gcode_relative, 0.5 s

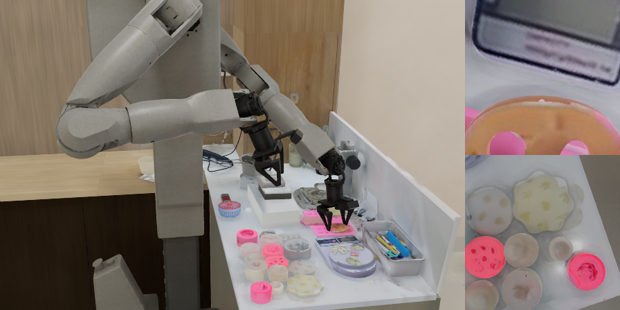R 255 -381 346, 39 -14 -91, -34 -94 0, 89. L 533 -120 40, 6 -21 -98, -96 -29 1, 69. Base. Camera -88 -1742 918, 15 93 -34, 99 -16 0

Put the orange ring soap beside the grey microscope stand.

T2 G91 G1 X-24.4 Y47.6 Z75.5 A-0.7 B-1.3 C4.7 S63.3
